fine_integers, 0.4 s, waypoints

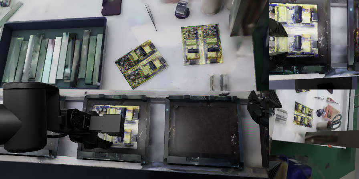R 366 -220 210, 80 12 -59, 15 -99 0, 108. L 255 219 86, -1 -20 -98, -100 3 0, 36. Camera 145 -3 860, 31 18 -93, 5 -98 -17
36552,-21991,21011,-27384,-2027,-13871,10800,25548,21867,8642,20825,-21386,2101,3583

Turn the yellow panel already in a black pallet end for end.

36552,-21991,21011,-27384,-2027,-13871,10800,25697,21411,14782,20098,-21998,2064,0
